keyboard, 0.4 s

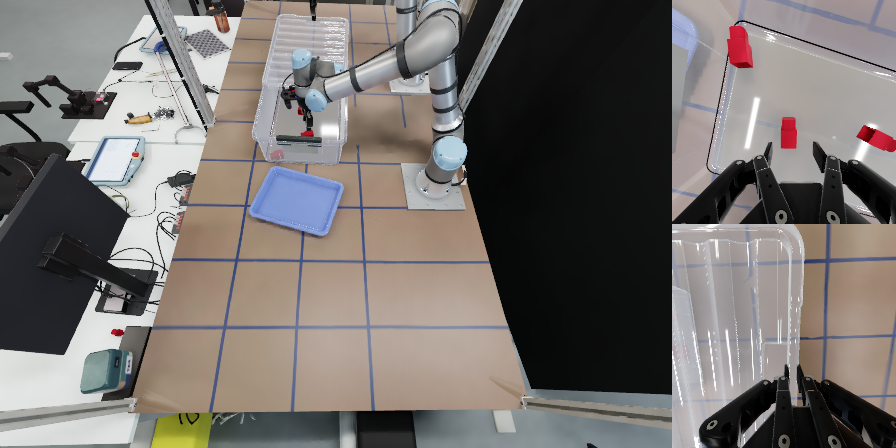R -89 816 1714, 0 100 0, 4 0 100, 15. L -97 932 1028, 0 100 0, -27 0 96, 64. Camera 1013, 3 88 48, 100 -4 0

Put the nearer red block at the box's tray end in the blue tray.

R> x15 L> f20 s1
